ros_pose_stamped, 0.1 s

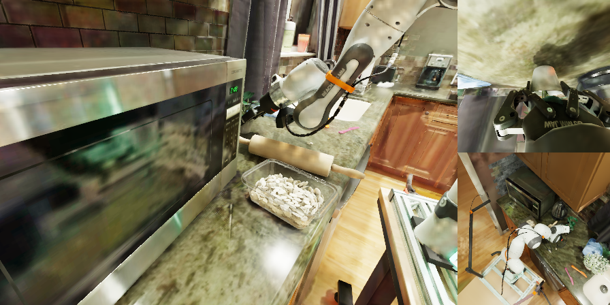R 669 -168 268, 69 -16 -70, 23 97 0, 78. Camera 386 642 567, 35 -81 -46, -90 -43 7
pose: {position: {x: 0.6688, y: -0.1678, z: 0.2681}, orientation: {x: 0.107, y: 0.917, z: -0.043, w: 0.383}}
gripper: {position: 0.0776}

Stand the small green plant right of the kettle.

pose: {position: {x: 0.6700, y: -0.1681, z: 0.2631}, orientation: {x: 0.109, y: 0.917, z: -0.048, w: 0.381}}
gripper: {position: 0.0884}
